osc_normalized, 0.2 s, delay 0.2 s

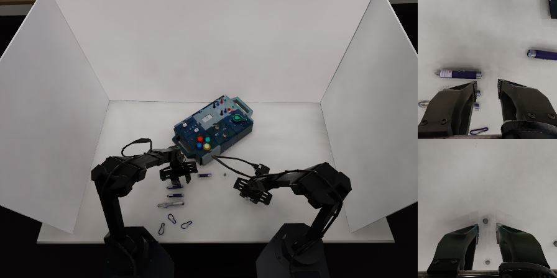R 209 -146 30, 6 11 -99, 50 86 13, 22. L 279 125 43, -13 -11 -99, 17 -98 8, 28. Camera -127 5 1078, 51 0 -86, -3 -100 -2

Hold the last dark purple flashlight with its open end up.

[0.000, 0.000, 0.000, 0.000, 0.000, 0.000, 0.34, -0.001, -0.015, 0.001, 0.080, 0.076, 0.612, 0.15]
